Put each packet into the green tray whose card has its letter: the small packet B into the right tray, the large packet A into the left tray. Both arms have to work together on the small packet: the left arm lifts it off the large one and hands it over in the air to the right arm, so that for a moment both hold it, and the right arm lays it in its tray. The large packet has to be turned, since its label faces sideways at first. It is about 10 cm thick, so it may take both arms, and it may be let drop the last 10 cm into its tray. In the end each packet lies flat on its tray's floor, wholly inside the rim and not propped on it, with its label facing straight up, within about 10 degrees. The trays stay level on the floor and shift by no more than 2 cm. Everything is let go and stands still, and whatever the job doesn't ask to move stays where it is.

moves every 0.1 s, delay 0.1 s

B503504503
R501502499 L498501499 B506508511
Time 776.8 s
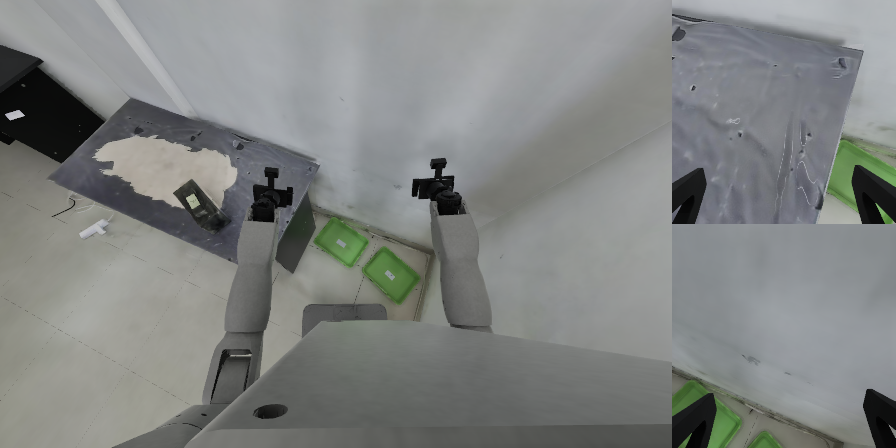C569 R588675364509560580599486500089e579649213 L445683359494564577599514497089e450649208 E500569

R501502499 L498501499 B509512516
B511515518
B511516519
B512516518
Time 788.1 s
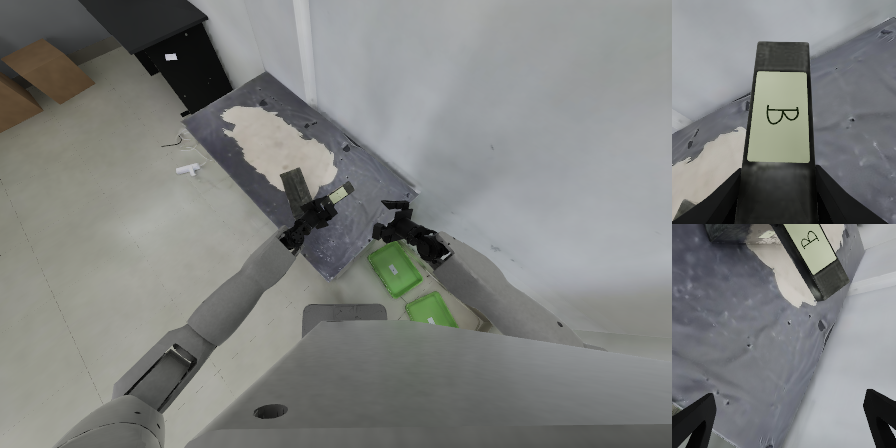C569 R539668326452556568503424565089e634629205 L498679342556534575551558436041e411636211 E500569

R491507511501498498500 L514496495507516508490
R492508515 L514497495507517508490
R490509514 L514498495506517508490
R490509514 L513497497506516508490
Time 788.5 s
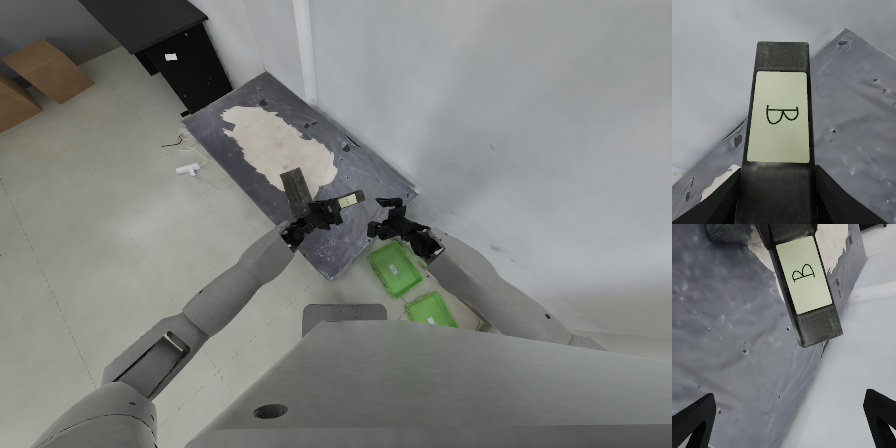C569 R536671329452557567500424565089e631631209 L506678339569535563527568432041e407633218 E500569

R491509514 L513496497507516508490
R494505510 L507497499504510504490
R494504509 L504498499502506503490
R494505509 L504500497502506503490
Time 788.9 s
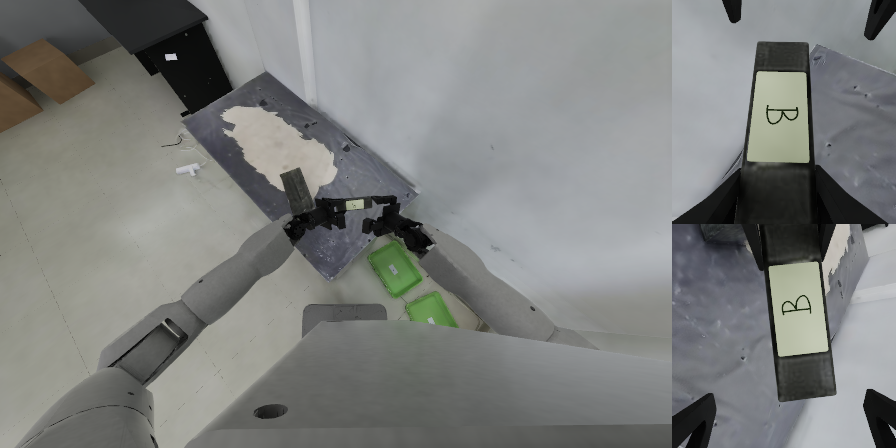C569 R533674333452557567500424565089e627633212 L510677338576537554511574434041e405632224 E500569

R494506509 L505501496502507503490
R496503507 L503500499501504502490
R497503506 L501500500501502501490
R496503506 L501501498501503501490
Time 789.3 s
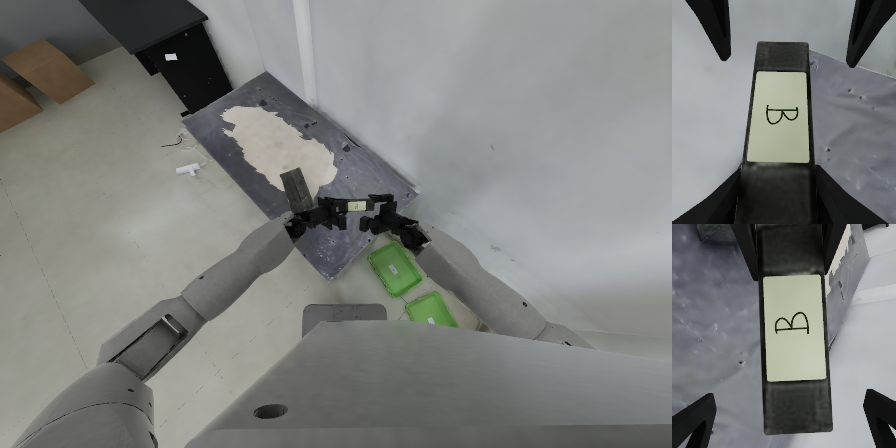C569 R532676335452557567500424565089e625635214 L512676337578538550504577436041e405631226 E500569

R495504506 L502502497500504501490
R496502505
R497502505
R497502504
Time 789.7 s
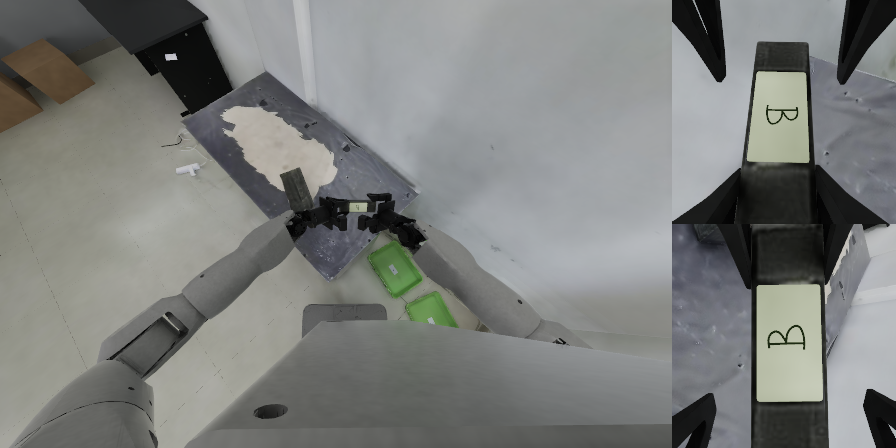C569 R531677337452557567500424565089e623635215 L513677337579538548501577436041e405631227 E500569

R498502503 L498501499
R498501502
hold
hold
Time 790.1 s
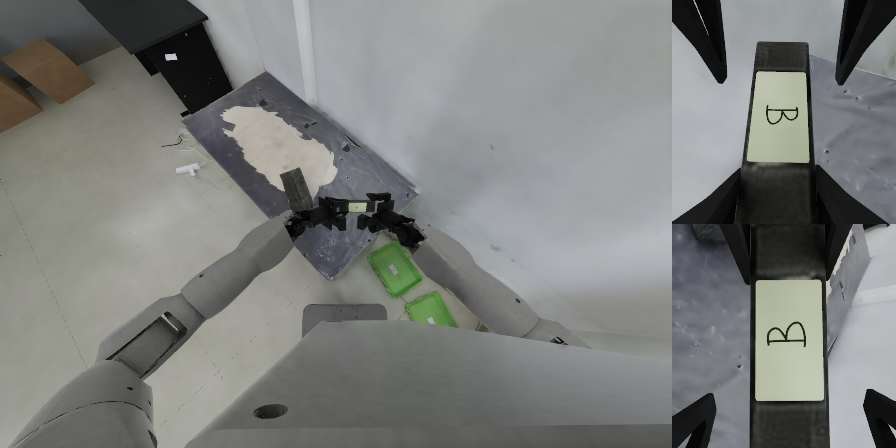C569 R530677337452557567500424565089e623636215 L512677337579538548501577436041e404631227 E500569

hold
hold
hold
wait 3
R501497499500500500460
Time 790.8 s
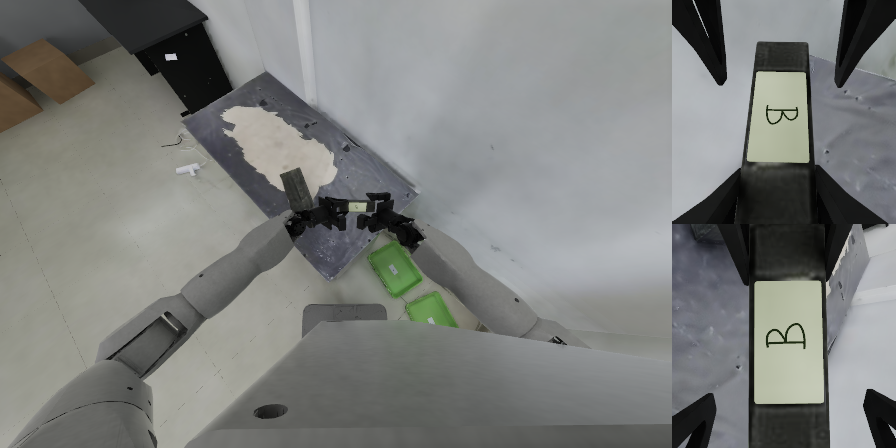C569 R530677338452556567500423564089e623636215 L512677337579538548501577436041e404630227 E500569

R503495498500500500460
R503496499500500500460
R503498499500500499460
R503499500500500499460
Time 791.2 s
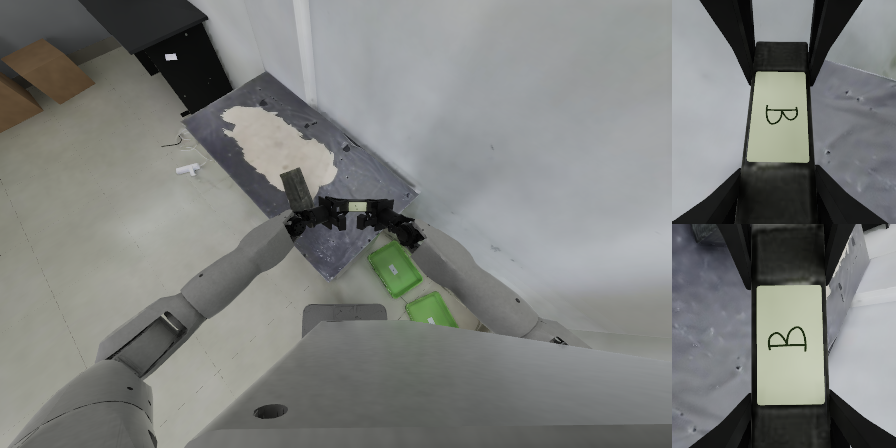C569 R530677337452556567500424564041e623636216 L512676337579538548502577436041e404630227 E500569

R502499500500500500460
R502499500500500500460
R503499500
R502499500
hold
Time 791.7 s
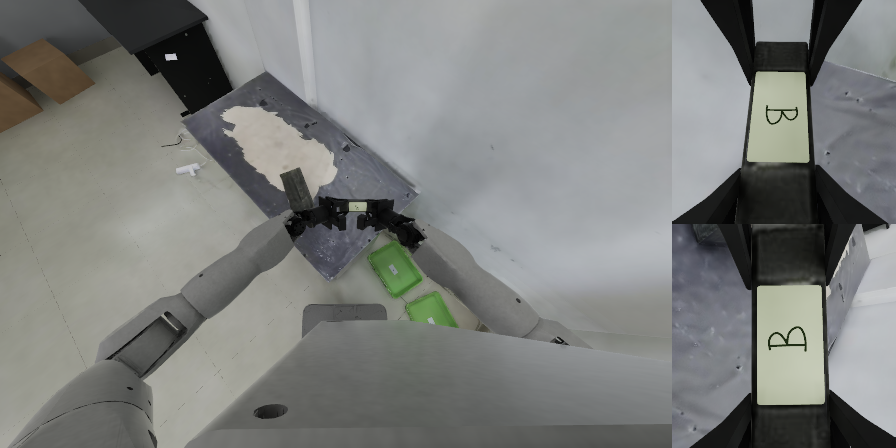C569 R530677337452557567499424564041e623635215 L513676337579538547502577436041e404630227 E500569

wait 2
L500501500500500501527
L500501500500500501527
L500501500501500500524
L501499500501499499505
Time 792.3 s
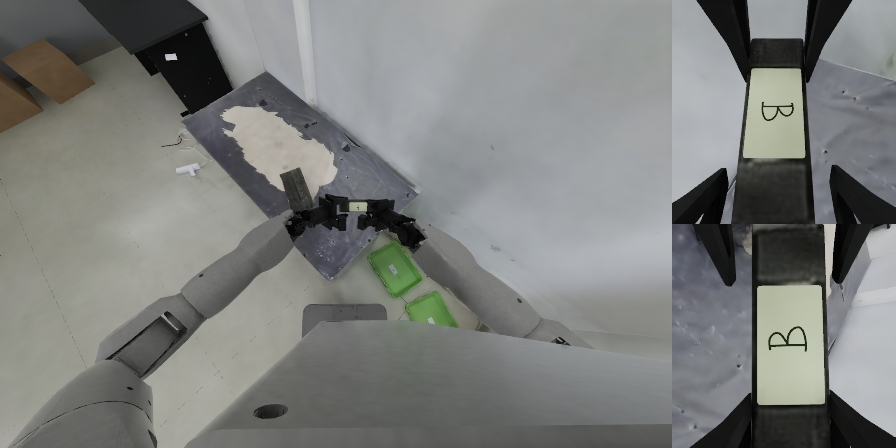C569 R530677337452557567499424565041e623635215 L512677336579539547501577436067e404630227 E500569

hold
hold
hold
L497498497
L493496495
